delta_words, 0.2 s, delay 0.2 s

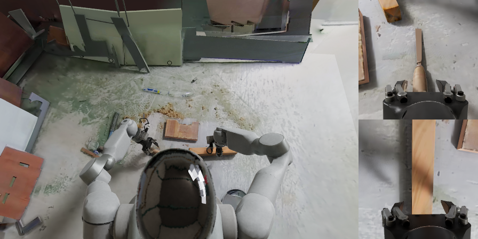R 261 1457 456, 5 100 4, -8 -4 100, 77. L -123 1469 447, 45 88 -17, -36 0 -93, 65. Camera 1506, 2 91 42, 100 -2 0

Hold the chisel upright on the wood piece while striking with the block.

R left 1 up 73 near 3 tipaway 0 open 1 L left 8 up 74 away 6 tipaway 0 open 1
